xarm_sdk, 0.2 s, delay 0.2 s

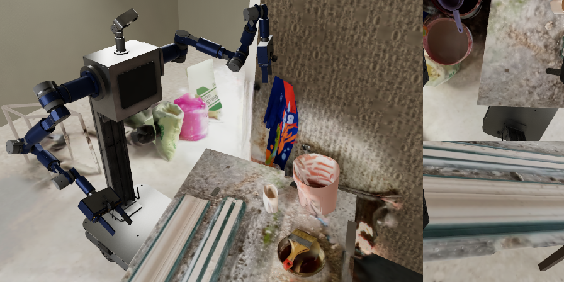R 436 -396 169, 91 0 -42, 12 -96 25, 86. L 531 466 546, 13 5 -99, 38 -93 0, 86. Base. Head 25 50. Camera 1380 -957 1290, -53 63 -56, 77 64 0
right.set_servo_cartesian([436.4, -396.4, 168.6, 149.1, -60.8, 34.7])
right.set_gripper_position(850)
left.set_servo_cartesian([531.5, 466.1, 546.3, 179.9, -7.9, 22.3])
left.set_gripper_position(850)
base.move(0.0, 0.0, 0.0)
head.move(24.9, 49.9)

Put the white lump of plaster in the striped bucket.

right.set_servo_cartesian([436.4, -396.4, 168.8, 149.1, -60.8, 34.6])
left.set_servo_cartesian([531.5, 466.3, 546.2, 179.9, -7.9, 22.3])
base.move(18.5, -7.2, -1.0)
head.move(24.9, 49.8)
